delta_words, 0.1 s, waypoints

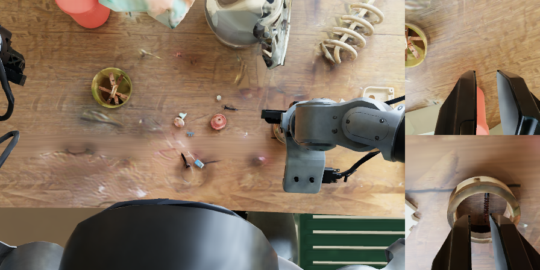R 132 677 39, 2 100 2, -100 1 8, 11. L -249 563 115, -1 100 -1, -93 0 36, 14. Camera 705, -1 100 4, 100 1 0

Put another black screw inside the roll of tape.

R left 12 up 15 near 2 tipnear 1 cw 1 tipleft 1 open 7 L down 1 near 1 cw 1 open 1
